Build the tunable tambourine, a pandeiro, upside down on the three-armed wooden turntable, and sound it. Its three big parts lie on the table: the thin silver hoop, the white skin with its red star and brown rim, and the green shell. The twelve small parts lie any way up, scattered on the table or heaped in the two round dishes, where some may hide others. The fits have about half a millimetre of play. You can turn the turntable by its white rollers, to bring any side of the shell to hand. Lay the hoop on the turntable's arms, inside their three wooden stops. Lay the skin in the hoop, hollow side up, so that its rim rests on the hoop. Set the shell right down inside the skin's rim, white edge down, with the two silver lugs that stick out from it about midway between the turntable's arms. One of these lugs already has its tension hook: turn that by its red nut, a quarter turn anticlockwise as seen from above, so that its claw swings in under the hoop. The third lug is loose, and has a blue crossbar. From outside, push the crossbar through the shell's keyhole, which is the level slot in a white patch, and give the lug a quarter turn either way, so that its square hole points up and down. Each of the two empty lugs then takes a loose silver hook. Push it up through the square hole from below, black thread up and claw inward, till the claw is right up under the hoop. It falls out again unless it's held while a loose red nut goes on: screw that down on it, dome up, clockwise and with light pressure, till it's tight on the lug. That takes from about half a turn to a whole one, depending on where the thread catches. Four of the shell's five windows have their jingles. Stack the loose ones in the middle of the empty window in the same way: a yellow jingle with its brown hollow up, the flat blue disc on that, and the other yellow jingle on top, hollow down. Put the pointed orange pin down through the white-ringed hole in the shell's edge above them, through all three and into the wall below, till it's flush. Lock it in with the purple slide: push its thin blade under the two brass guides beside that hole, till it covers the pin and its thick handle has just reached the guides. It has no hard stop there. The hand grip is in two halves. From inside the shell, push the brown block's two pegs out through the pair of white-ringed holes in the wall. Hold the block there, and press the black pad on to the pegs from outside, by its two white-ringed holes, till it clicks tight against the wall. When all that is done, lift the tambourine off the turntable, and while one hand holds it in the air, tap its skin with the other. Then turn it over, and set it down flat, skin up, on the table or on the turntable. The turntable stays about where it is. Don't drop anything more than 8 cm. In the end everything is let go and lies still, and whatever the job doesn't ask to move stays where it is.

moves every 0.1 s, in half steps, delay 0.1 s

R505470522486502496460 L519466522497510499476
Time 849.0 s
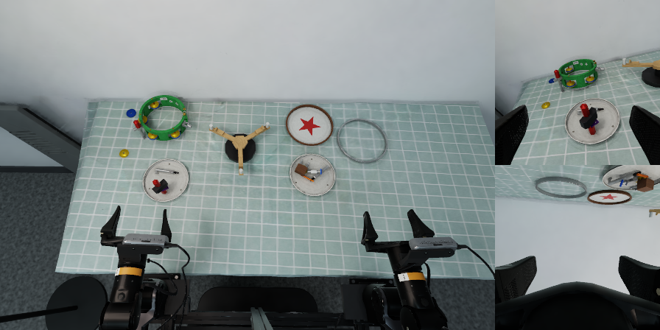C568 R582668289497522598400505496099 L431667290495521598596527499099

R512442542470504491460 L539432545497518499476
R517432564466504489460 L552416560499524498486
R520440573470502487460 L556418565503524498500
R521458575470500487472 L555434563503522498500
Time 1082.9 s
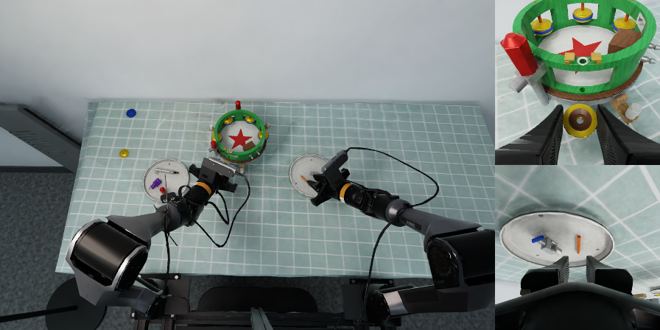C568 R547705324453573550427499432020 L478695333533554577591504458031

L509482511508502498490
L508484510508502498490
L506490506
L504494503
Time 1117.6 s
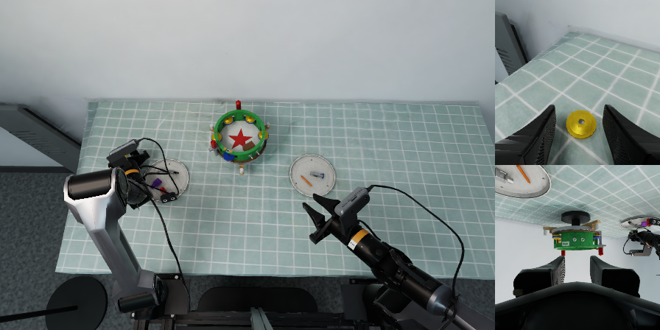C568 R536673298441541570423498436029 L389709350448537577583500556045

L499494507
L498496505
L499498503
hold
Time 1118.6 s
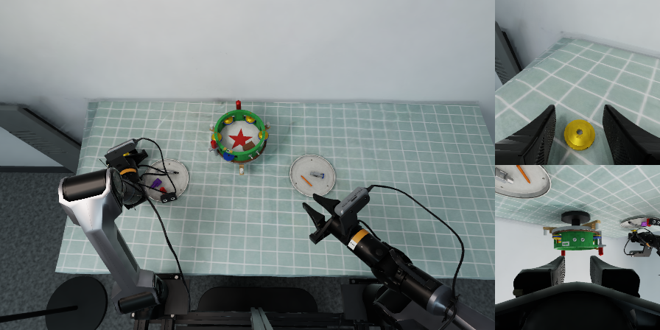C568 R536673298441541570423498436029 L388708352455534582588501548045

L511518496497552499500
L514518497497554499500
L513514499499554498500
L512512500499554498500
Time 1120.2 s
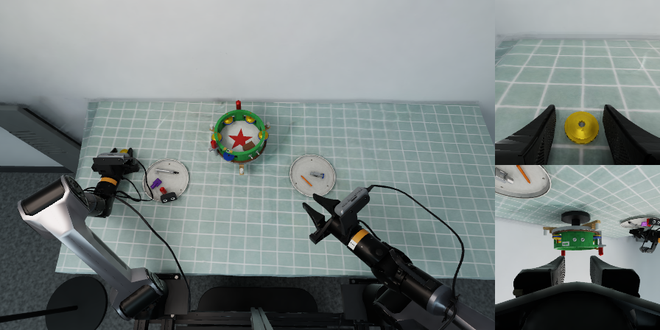C568 R536673298441541570423498436029 L390712353500533594600501500045

hold
L498502497
L501502493495500498500
L502502492
L505504493495500498500
L505504493
L505506493
L505508493
L505508493
L505510493
L505512493
L505514493
L505514493
L505514493
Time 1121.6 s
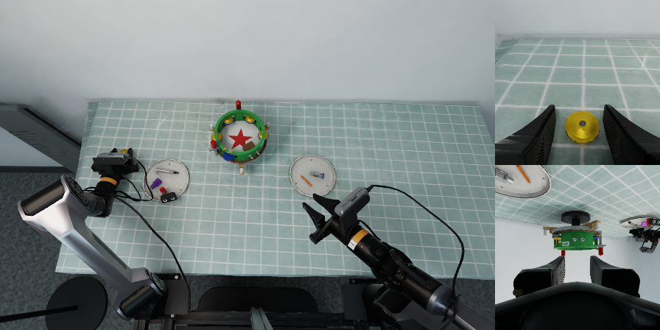C568 R536673298441541570423498436029 L389712353500533594600501500045

L505514493
L505514493
L505514493
L503514494
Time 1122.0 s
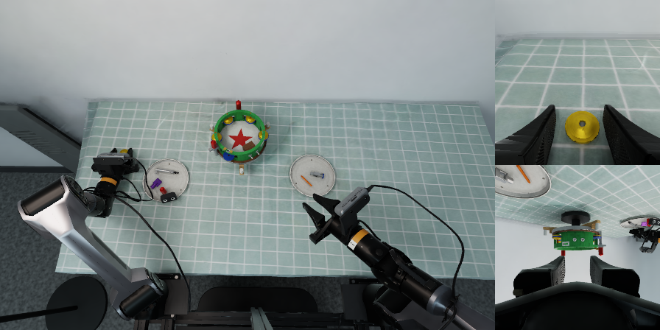C568 R536673298441541570423498436029 L389712353500533594600501500045

L500500500500500500500
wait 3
L500498500
L500494500
L501494497
L502494495
L503494494497500499500
L503494494497500499500
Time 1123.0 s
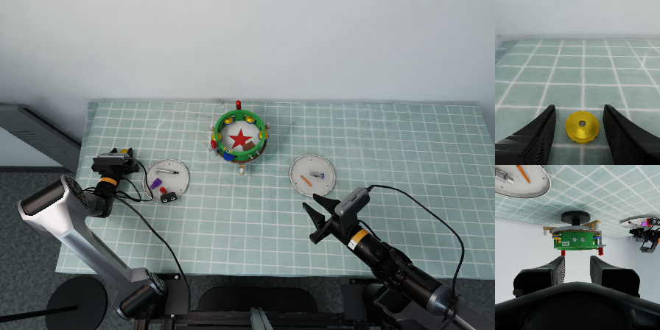C568 R536673298441541570423498436029 L390712353500533594600501500046

L502494495
L499494498
L499494498
L499494498
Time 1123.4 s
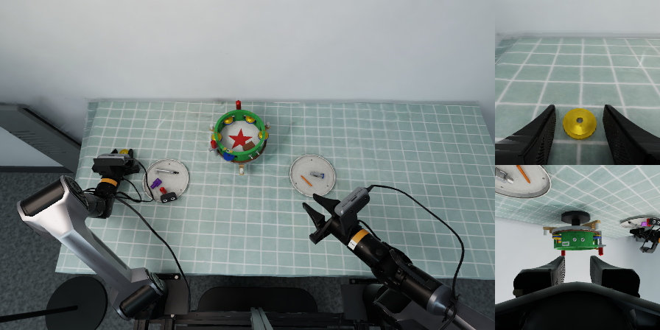C568 R536673298441541570423498436029 L390712352500534594600501500046

L499494498
L497494499
L498496501
L498496501
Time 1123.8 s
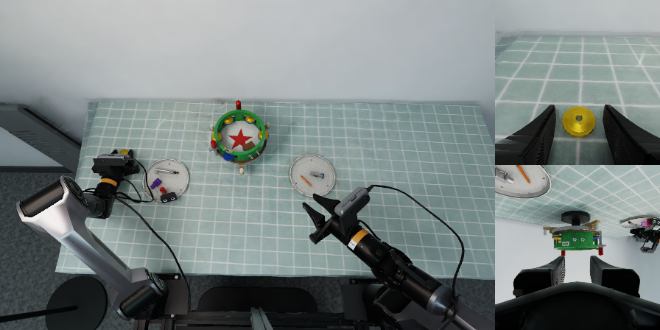C568 R536673298441541570423498436029 L390713351500535594600501500046

L498496501
L498496501
L498496501
L498496501
L499496503
L499496503
L499496503
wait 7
L502498503
L503500505
L501502506
L498502505
L498504505
L500506504
L502508503
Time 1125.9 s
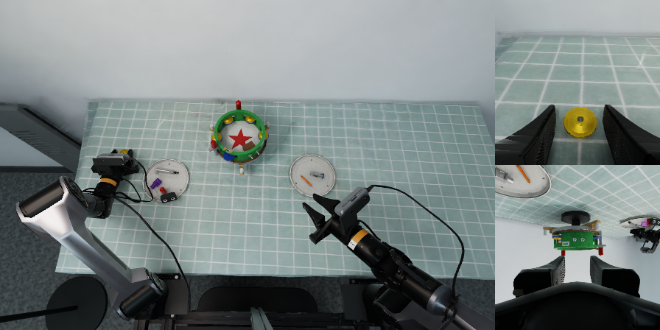C568 R536673298441541570423498436029 L390712352500535594600501500046

L501510502
L501510502
L499512503
L500512504
L499512503
L500500500
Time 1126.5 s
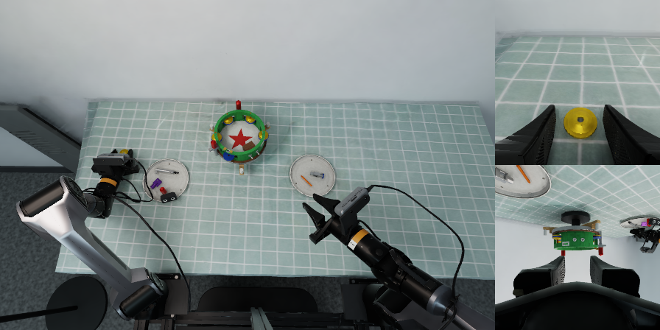C568 R536673298441541570423498436029 L390713352500534594600501500046

hold
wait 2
L500504500500500500490
L500504500500500500490
L500504500500500500460
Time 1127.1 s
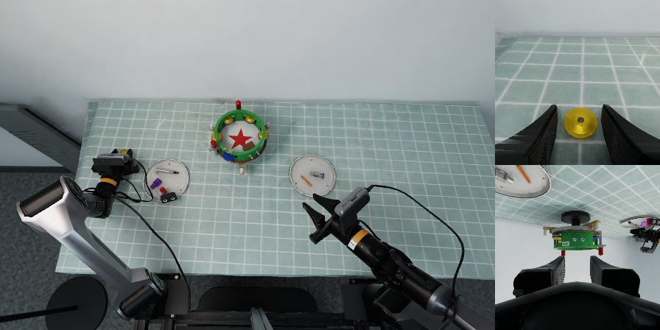C568 R536673298441541570423498436029 L390713352500534594600501500039

L500504500500500500463
L500504500500500500470
L500504500500500500470
L500504500500500500470
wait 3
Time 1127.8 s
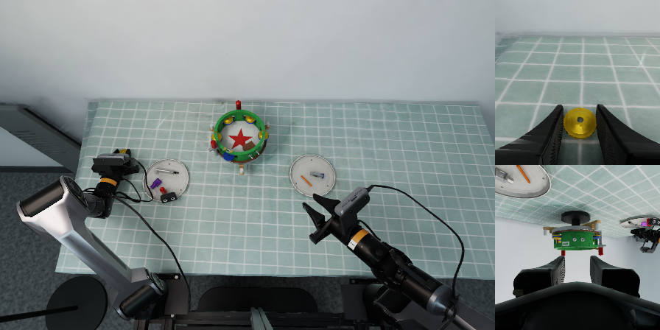C568 R536673298441541570423498436029 L390713352500534594600501500031

hold
L499476498
L501452497499502498490
L525440488499508498490
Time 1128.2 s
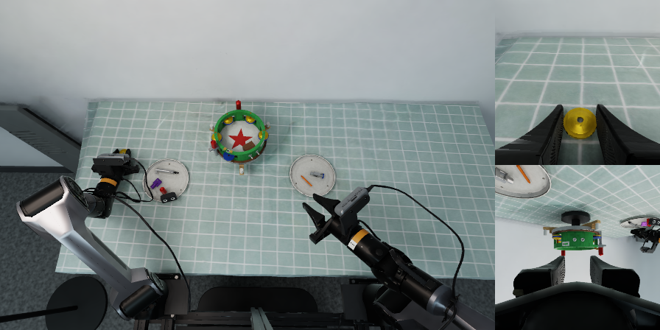C568 R536673298441541570423498436029 L390712352500534594600501500031

L553438480500516500490
L570448473498520501490
L579460470497518499490
L586466470497516499490
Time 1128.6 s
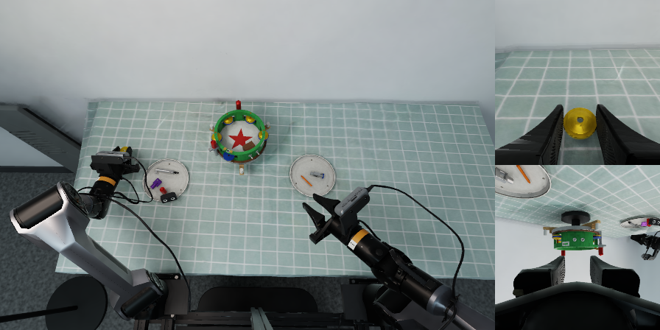C568 R536673298441541570423498436029 L396703349506534594600501493031

L586472470497514499490
L586474470500514500490
L584474470501512502490
L582474471503510501490
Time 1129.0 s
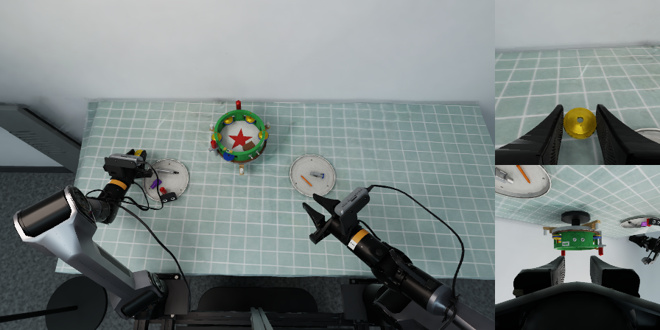C568 R536673298441541570423498436029 L411700344514537592599499485031

L583470472504508503490
L584470474505508502490
L581472473505508502490
L581474473504508500490
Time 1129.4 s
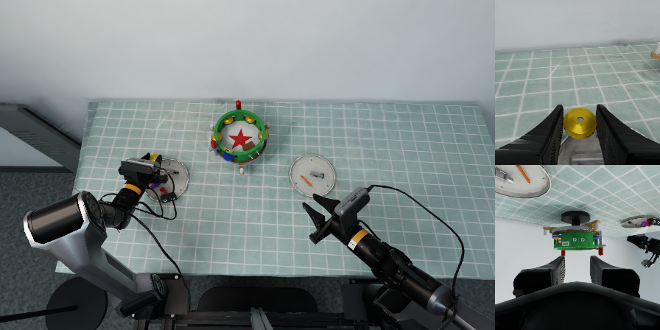C568 R536673298441541570423498436029 L425698340519537591598499479031

L584474474504508500490
L582476475504508500490
L582476475504508500490
L582476475503508501490
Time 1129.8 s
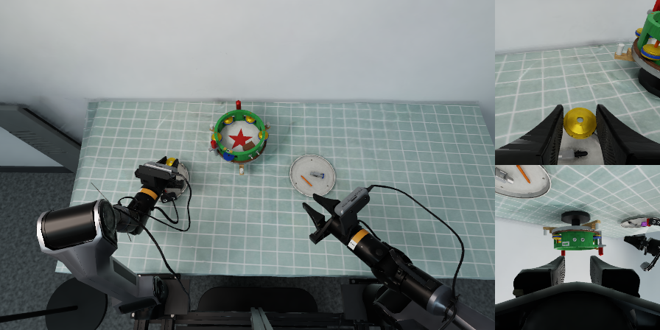C568 R536673298441541570423498436029 L439695336524537590597499474031

L582476475503508501490
L580482476503508501490
L580486476500508500490
L579486477500506500490
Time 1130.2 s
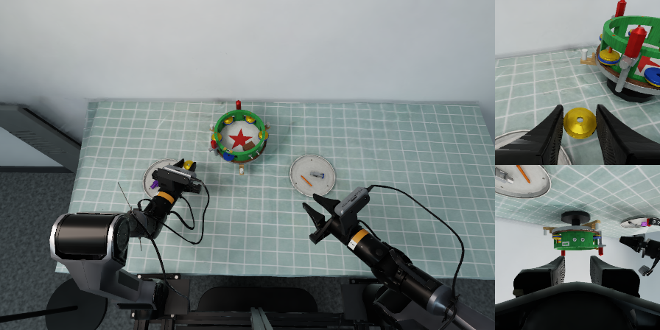C568 R536673298441541570423498436029 L453693332530536588595499468031

L581486480500508500490
L574488484500508500490
L563488490501508502490
L553484496503508501490
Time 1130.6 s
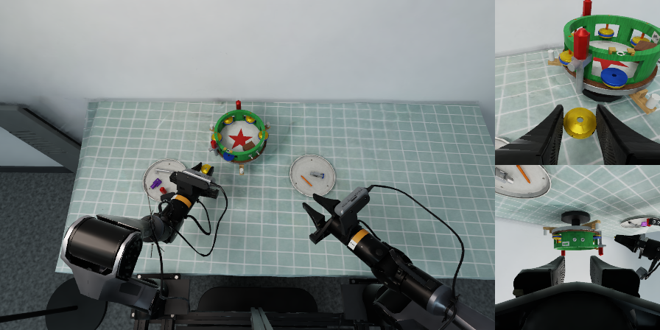C568 R536673298441541570423498436029 L466692329534538586593499463031

L537482500504504500490
L529484507503504498490
L526484513503506498490
L523486517503506498490
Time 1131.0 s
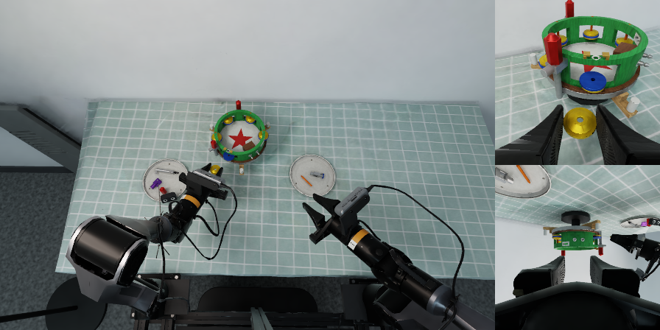C568 R536673298441541570423498436029 L472692329537537585592500461031

L523488512502506499490
L524494510500508500490
L523496508500508500490
L523496508500508500490
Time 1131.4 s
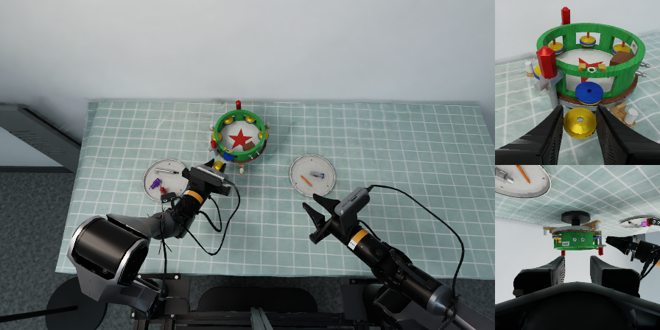C568 R536673298441541570423498436029 L475690331538536585591500459031

L523496508500506500490
L516496505
L513496502
L507496501
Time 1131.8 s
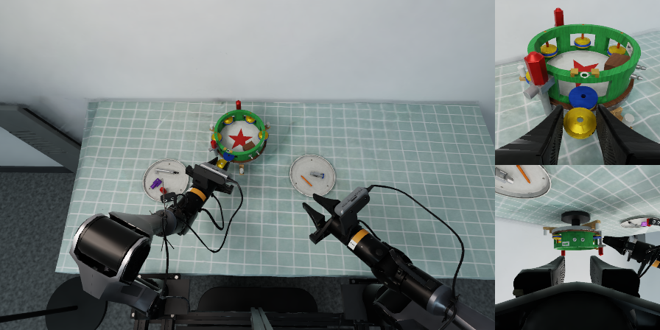C568 R536673298441541570423498436029 L477690333540537584590501457031

L507496501
L507496501
L507496501
L506496499
L504498500
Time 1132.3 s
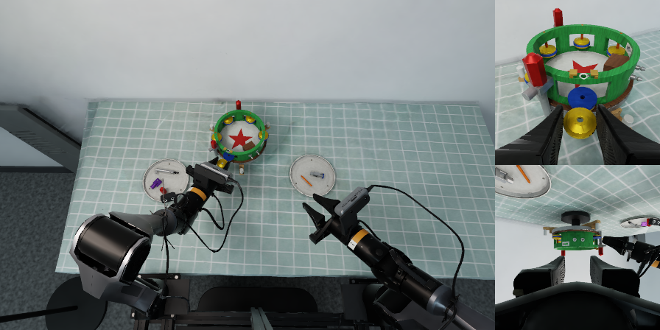C568 R536673298441541570423498436029 L477690333540537584590501457031

hold
hold
hold
hold
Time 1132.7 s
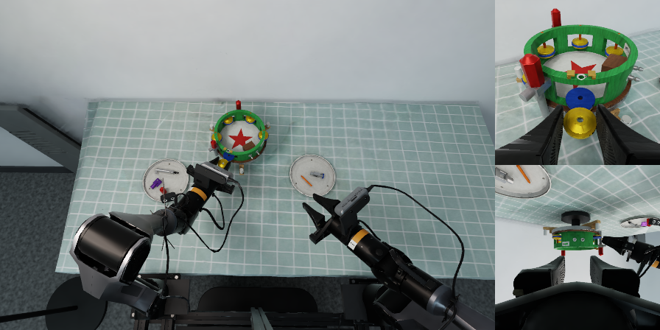C568 R536673298441541570423498436029 L478690333541537584590500456031

L503498505
L507498512
L510498517
L510502517
L507504512
L506504510
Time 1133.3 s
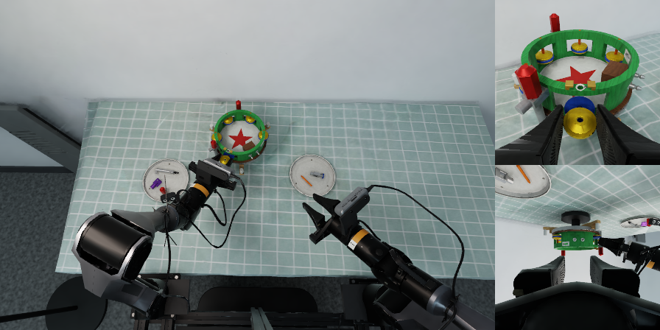C568 R536673298441541570423498436029 L480689335541536584590500456031

L506504510
L505504509
L504504507
L501504506
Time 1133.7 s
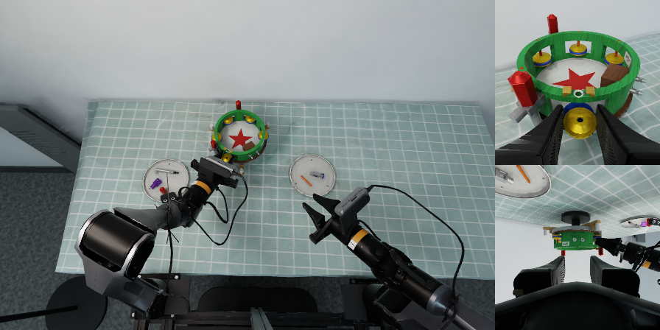C568 R536673298441541570423498436029 L481689337541536584590501455031

L501504506
L501504506
L501504506
L500504504
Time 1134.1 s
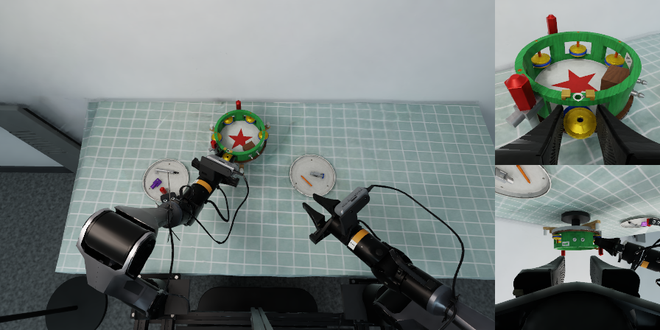C568 R536673298441541570423498436029 L481689338541536584590501455031

L499504503
hold
hold
hold
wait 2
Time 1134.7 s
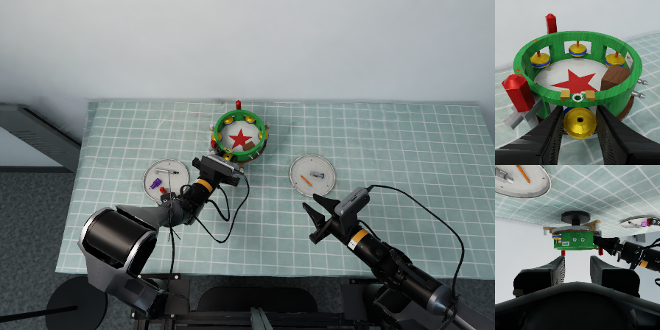C568 R536673298441541570423498436029 L482690338541537583589501455031

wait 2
L497500502
L495500503
L496500505
L496500505
L497500504
L497500504
L496500505
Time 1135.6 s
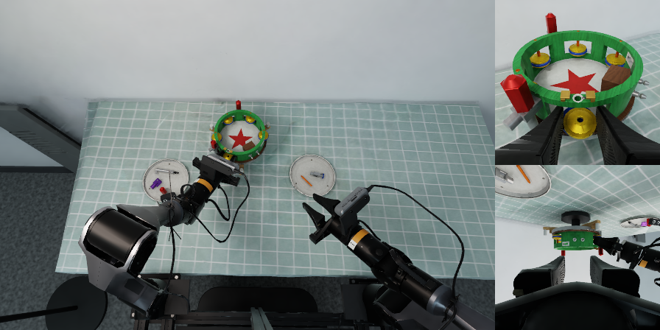C568 R536673298441541570423498436029 L482690338541537583590501455031

L496502505
L497502504
hold
L501500502
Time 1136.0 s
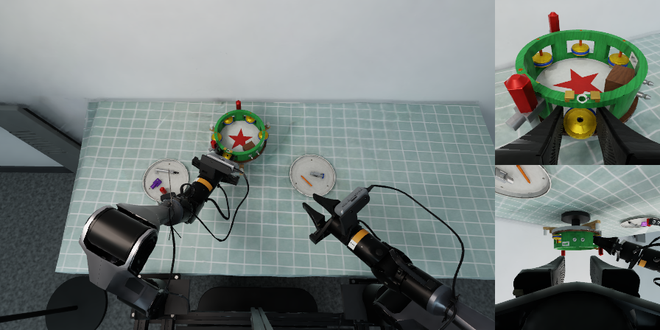C568 R536673298441541570423498436029 L481690339541537584590500456031

L501498502
L502498503
hold
L502500503
hold
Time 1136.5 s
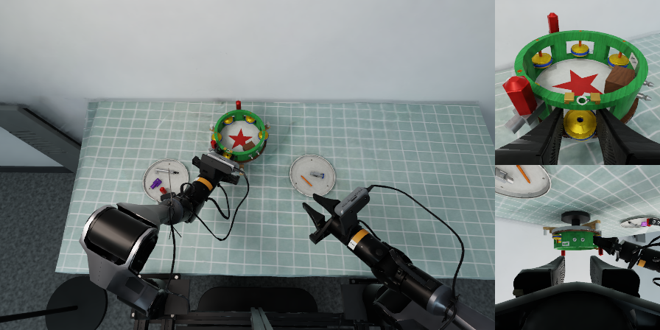C568 R536673298441541570423498436029 L481690340541537583590500456031

L502502503
hold
hold
hold
